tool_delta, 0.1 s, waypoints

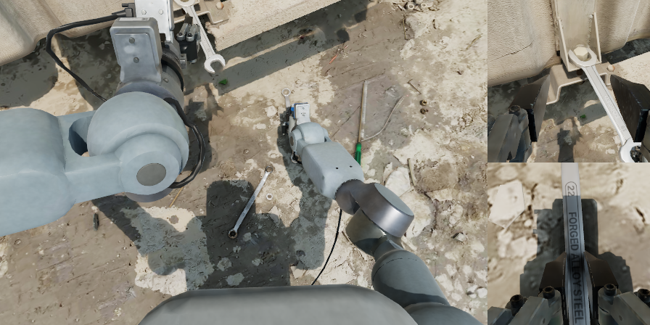R 163 1172 595, -5 82 57, 100 0 7, 14. L -113 460 416, -4 43 90, 100 0 4, 50. Camera 1185, 0 93 36, 100 0 0

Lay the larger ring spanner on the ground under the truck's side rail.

R501500500500500500531 L500500500500500500501
